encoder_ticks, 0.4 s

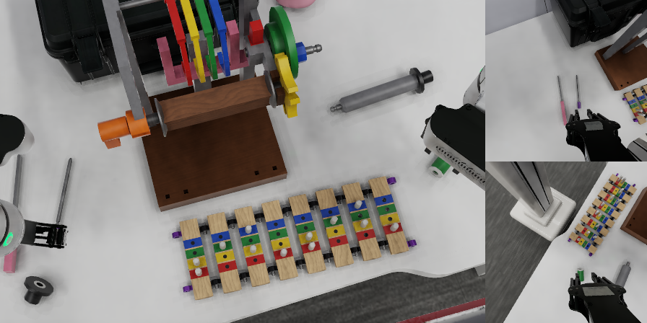R joints 30 100 -113 -69 46 80 261, 313 -251 66, -1 3 -100, 82 57 1, 37. L joints -36 -86 136 74 124 56 163, 348 251 59, 17 -7 -98, -36 -93 0, 28. Camera 110 69 822, 32 -9 -94, -27 -96 0
2387,3186,762,1267,2575,2957,5022,37,1639,1067,3600,2889,3456,2690,3901,28

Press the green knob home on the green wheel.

2385,3186,751,1269,2559,2949,5024,38,1639,1067,3600,2889,3456,2690,3901,29
